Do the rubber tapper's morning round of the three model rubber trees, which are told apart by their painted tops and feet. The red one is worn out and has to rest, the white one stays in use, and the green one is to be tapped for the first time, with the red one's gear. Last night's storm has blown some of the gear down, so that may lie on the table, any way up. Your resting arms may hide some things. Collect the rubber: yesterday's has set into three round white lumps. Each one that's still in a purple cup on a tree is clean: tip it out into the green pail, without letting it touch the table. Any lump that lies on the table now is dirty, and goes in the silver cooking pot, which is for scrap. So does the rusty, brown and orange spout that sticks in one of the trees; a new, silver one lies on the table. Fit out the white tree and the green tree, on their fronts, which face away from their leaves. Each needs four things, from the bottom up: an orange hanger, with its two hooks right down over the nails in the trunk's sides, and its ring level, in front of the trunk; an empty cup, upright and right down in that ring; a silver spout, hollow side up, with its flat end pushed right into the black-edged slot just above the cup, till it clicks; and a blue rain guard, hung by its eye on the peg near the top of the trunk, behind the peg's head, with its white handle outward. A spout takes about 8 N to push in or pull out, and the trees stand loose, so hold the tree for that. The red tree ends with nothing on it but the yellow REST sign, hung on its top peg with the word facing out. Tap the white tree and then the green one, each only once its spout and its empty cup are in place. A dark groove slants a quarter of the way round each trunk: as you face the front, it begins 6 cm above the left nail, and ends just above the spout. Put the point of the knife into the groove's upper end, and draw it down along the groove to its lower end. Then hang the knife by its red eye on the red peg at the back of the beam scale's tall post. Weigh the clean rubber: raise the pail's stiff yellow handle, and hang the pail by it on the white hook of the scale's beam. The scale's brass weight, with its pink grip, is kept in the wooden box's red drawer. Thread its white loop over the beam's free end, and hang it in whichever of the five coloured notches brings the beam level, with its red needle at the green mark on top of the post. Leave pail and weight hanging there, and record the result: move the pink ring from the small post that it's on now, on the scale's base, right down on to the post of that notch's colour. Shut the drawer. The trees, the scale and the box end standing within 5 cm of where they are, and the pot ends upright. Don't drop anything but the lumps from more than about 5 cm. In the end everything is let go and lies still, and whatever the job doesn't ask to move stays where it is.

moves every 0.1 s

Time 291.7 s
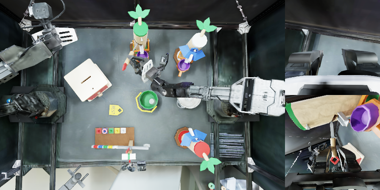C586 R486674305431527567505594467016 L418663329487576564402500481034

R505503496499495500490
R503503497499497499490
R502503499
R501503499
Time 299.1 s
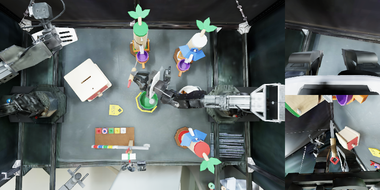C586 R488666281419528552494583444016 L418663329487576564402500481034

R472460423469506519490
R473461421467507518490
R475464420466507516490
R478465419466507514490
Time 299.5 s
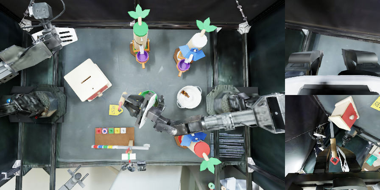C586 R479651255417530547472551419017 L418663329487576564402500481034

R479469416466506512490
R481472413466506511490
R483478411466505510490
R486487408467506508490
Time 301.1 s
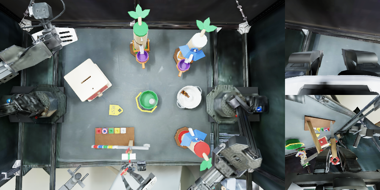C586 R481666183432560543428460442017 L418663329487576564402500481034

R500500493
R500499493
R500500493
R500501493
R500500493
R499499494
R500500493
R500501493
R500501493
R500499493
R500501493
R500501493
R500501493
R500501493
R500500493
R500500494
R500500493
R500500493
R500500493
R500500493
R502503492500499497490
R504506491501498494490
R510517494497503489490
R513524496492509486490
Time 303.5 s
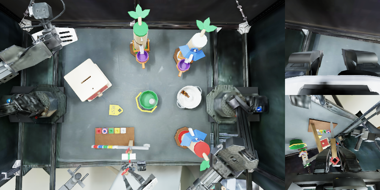C586 R483669182439567543424466445017 L418663329487576564402500481034

R510520499492509488490
R504510503494507492490
R500503503496504496490
R499501501498501498490
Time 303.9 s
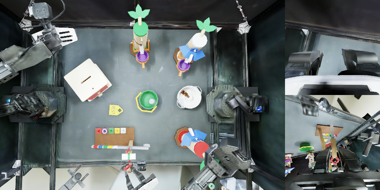C586 R485673183450575543416471453017 L418663329487576564402500481034

R500500497
R500499496
R500499497
R500500497
R500499496
R500500496
R500499496
R500500497
R500499497
R500500497
R500499497
R500499497
R500500497
R499499498
R500499497
R500499497
R500499497
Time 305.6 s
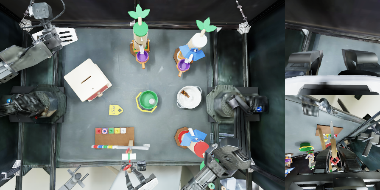C586 R485673183450575543416471453017 L418663329487576564402500481034

R499499498
R500500497
R500500497
R500501498
R500500498
R500500497
R502502500499502500490
R505504501498503500490
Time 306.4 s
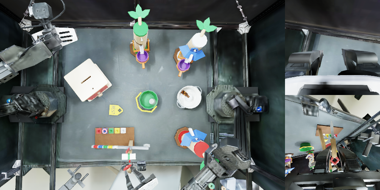C586 R485673183450575543416471454017 L418663329487576564402500481034

R506507502498504499490
R507508503498504499490
R505505502499503500490
R503501501
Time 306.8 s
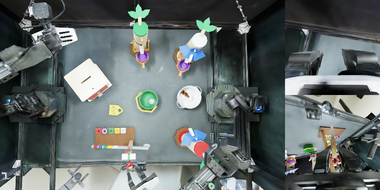C586 R487676184453576544414471458017 L418663329487576564402500481034

R501498501
R501497501
R501497500
R501497500
R501497500
R501497500
R500497501
R501497500
R501497500
R501497500
R501498501
R501497500
R501497500
R501497501
R501497500
R501497500
R501497500
R501496500
R501497500
R500496500
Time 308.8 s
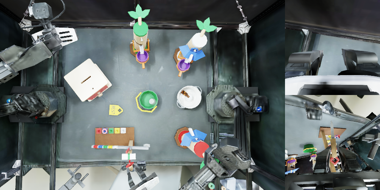C586 R487677184453576545414472458017 L418663329487576564402500481034

R500496499
R500495500
R500495500
R499497505499501499490
R498498510498503498490
R498496511498503500490
R498494510
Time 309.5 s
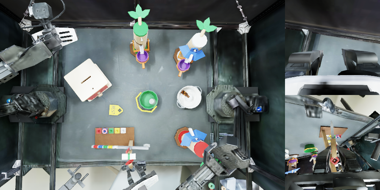C586 R486677187456577545412472461017 L418663329487576564402500481034

R499496507499500501490
R500497506499499502490
R499497506
R499497507499499502490
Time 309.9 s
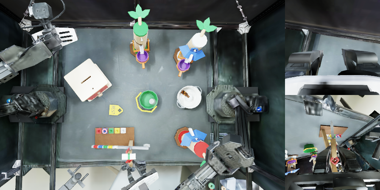C586 R486678188454577544413471460017 L418663329487576564402500481034

R499498506
R500496506500499502490
R499496506
R499496505
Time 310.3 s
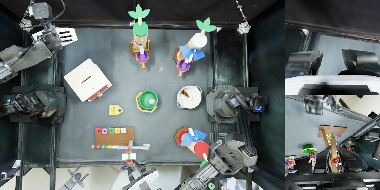C586 R486678189452577543414470458017 L418663329487576564402500481034

R499495504
R499496503
R500495502
R500495502
R499495503
R500495502
R500495502
R499494503
R499495503
R500495502
R499495502
R500495503
R499495502
R499495502
R500495502
R500495502
R499494503
R500495502
R499495503
R499495503
R500495502
R499496502
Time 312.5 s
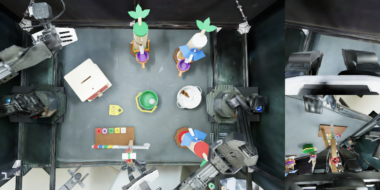C586 R486678189452576543414470458017 L418663329487576564402500481034

R499497501
R499496501
R501495494500498501490
R503495486500495502490
R502495484499496501490
R502498483500496500490
R502496480499497500490
R502496479500497500490
R502495481500497501490
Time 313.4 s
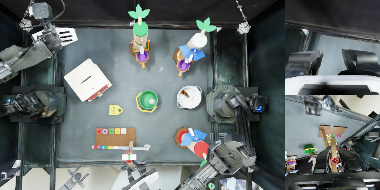C586 R487677188454578543413470460017 L418663329487576564402500481034

R502494482501496501490
R501494484501496501490
R500495485501496502490
R500496486500496502490
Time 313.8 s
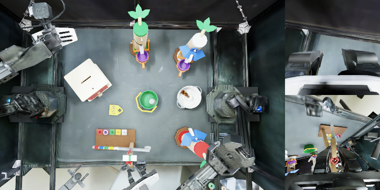C586 R487677187454578543413471460017 L418663329487576564402500481034

R500496487500496502490
R501497486501496502490
R500496488501496502490
R501496487500496502490
R500496487500496502490
R500496487501496502490
R501496488501496501490
R501496487501496501490
R501497490500497501490
R500498493500499501490
R500497490
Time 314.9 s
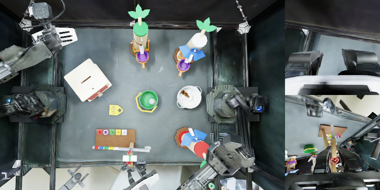C586 R487677187454578543413471460017 L418663329487576564402500481034

R500496488
R499496486
R499496484500498502490
R499496483500498502490
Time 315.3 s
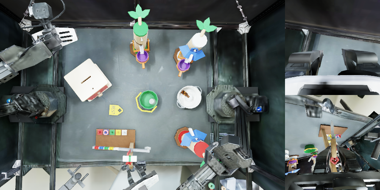C586 R487677186455578543412471461017 L418663329487576564402500481034

R500496481501497502490
R501497483501496502490
R501495485500496502490
R501496486501496502490
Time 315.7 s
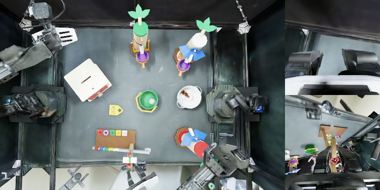C586 R487677185455578544412471462017 L418663329487576564402500481034

R501495487500496502490
R501495486500496502490
R500495486500496502490
R501496487501496502490
R501496487501496502490
R501496488501496502490
R501496488501496502490
R501495487501496502490
R501496487501496502490
R501496487501496502490
R501496487501496502490
R501498487500496502490
R501498488501496502490
R501501490501496502490
R502502491501497501490
R501502492501497502490
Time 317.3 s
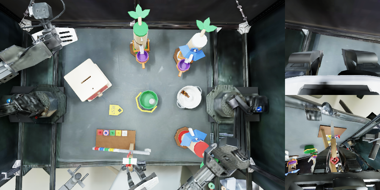C586 R487677184454577543413471460017 L418663329487576564402500481034

R501502493
R501502495
R502503495
R502502494
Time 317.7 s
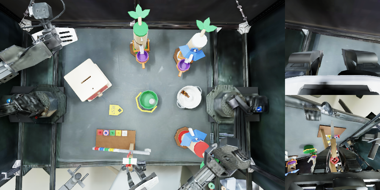C586 R486677184453577544414470460017 L418663329487576564402500481034

R502503495
R502502494
R502502494
R502502494
R502502494
R502502494
R502502494
R502502494
R502502495
R502502494
R502502494
R503502493
R502502495
R502502494
R502502494
R502502494
R502503494
R502502495
R502502495
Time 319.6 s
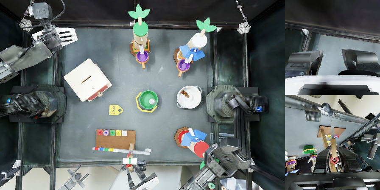C586 R487677183452577543414470459017 L418663329487576564402500481034

R501502497
R501502498
R501502497
R502503499
R501504501
R501502503
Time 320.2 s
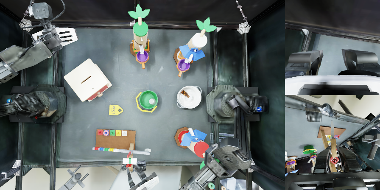C586 R487678183452577543414470458017 L418663329487576564402500481034

R501502503
R501502504
R501502505
R500502504
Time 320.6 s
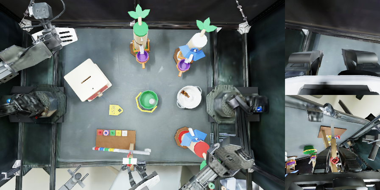C586 R488679184452577543414470458017 L418663329487576564402500481034

R500501503
R499501503
R499499503
R499500503
R499500502
R499501502
R498501502
R499501502
R499501502
R498500502
R498501502
R499500502
R499501502
R498500502
R499500502
R499500502
R499500502
R498500502
R499500502
R499500502
R499499501
R499500502
R499500502
hold
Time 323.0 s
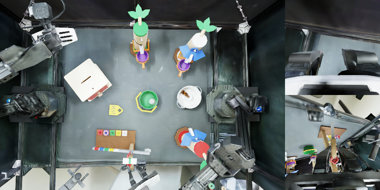C586 R488679184452577543415470458017 L418663329487576564402500481034

R499501501500500499524
R499501502500501499524
R499500501500500500517
hold
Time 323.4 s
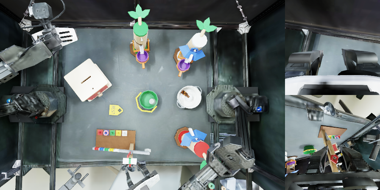C586 R487679185452577543414470458039 L418663329487576564402500481034

hold
hold
hold
hold
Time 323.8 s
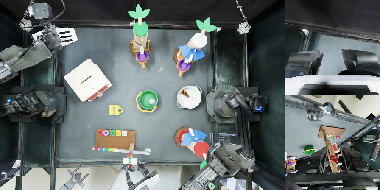C586 R487679185452577543414470458039 L418663329487576564402500481034

R500495496
R501491492
R502485489
R503484487
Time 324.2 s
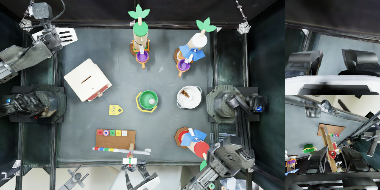C586 R487673184452576543414469459039 L418663329487576564402500481034

R504486486
R503488486
R503490487
R503491488
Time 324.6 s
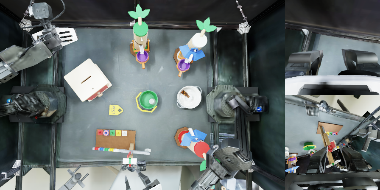C586 R488666181452577543414469459039 L418663329487576564402500481034

R506487495494501496500
R508485503487503494500
R521480511478502486500
R532473521471501478500
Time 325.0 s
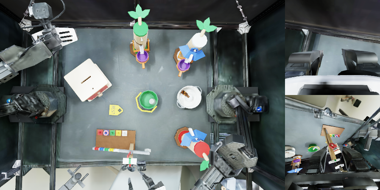C586 R493661182462588528410473466039 L418663329487576564402500481034

R546477531469496472500
R554482536468492469500
R556488542468492471500
R555495547469493472500
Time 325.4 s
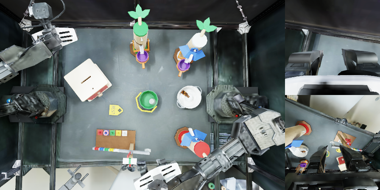C586 R511654198495599491407492464039 L418663329487576564402500481034

R552503552468495474500
R551509554467497476500
R550514553466499478500
R551516551465501480500
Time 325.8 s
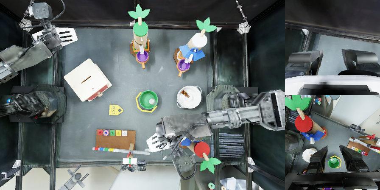C586 R528656219521587455408501460039 L418663329487576564402500481034

R550519543465503482500
R549520537465505484500
R540520523469505487500
R533519512473505489500
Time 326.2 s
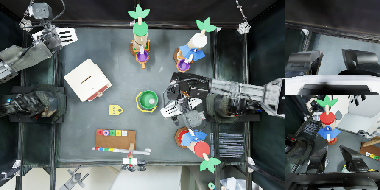C586 R544662232529561426407501464039 L418663329487576564402500481034

R521513502481503492500
R513509498487502494500
R506506497492501496500
R502504498495501497500
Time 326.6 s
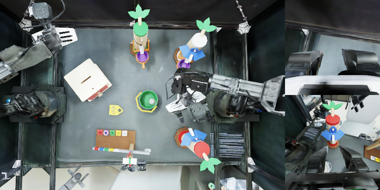C586 R549664233529551419406499465039 L418663329487576564402500481034

R501504498496500496500
R500504498496500496500
R500503497496500497500
R500503498497500497500
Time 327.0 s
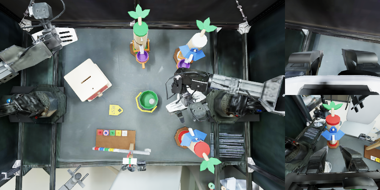C586 R549664233529551419406499465039 L418663329487576564402500481034

R500503498497500497500
R499504498497500497500
R500503498497500496500
R500504498497500496500
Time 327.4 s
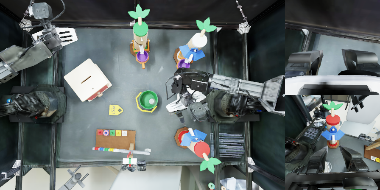C586 R549664233529551419406499465039 L418663329487576564402500481034

R499504498497500496500
R500503498497500497500
R500503498497500497500
R500504498497500497500
R500503498497500497500
R500503498497500497500
R500503498497500497500
R500503498497500496500
R500503498497500497500
R500504498497500496500
R499504498497500496500
R499503498497501497500
R500503498497500497500
R499503498497500497500
R500503498497500497500
R502506490497500497500
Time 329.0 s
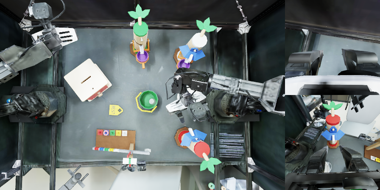C586 R549665233529551419406499466039 L418663329487576564402500481034

R505509483497499497500
R507514475496499496500
R508516471495499496500
R507514476496500496500
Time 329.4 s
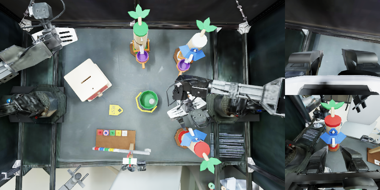C586 R552668226530550418406499465039 L418663329487576564402500481034

R505511482497500497500
R503508489498500497500
R501504493497500497500
R501503496497500497500
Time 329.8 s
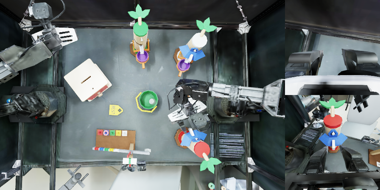C586 R553670223529550419406499465039 L418663329487576564402500481034

R501503496497500497500
R500503496497500497500
R501503496497500497500
R501503496497500497500
R501503497497500497500
R500502496497500497500
R500502496498500497500
R500502496498500497500
R500503497497500497500
R501504497497499496500
R500503497497500496500
R500503497497500497500
R501503496497500496500
R501503497497499496500
R500503496497499496500
R500503497498500497500
R500504497498500496500
R500503496497500497500
R501503497497499496500
R500503497497500496500
R500503497498500496500
R501503496498500496500
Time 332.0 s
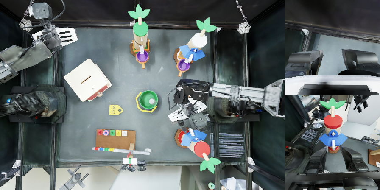C586 R553670223529550418406498465039 L418663329487576564402500481034

R499503498498500497460
R499502498498500498460
R499501498498500498475
R499502498498500497491
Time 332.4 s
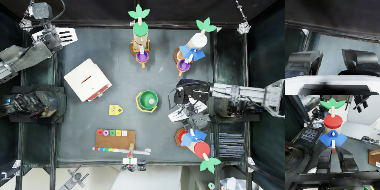C586 R553670223529550419406498466009 L418663329487576564402500481034

R499503498498500497491
R499503498498500497491
R499502498497500497491
R499501499497500497491
R499498499495501497491
R499495499494501497491
R499496499495501497491
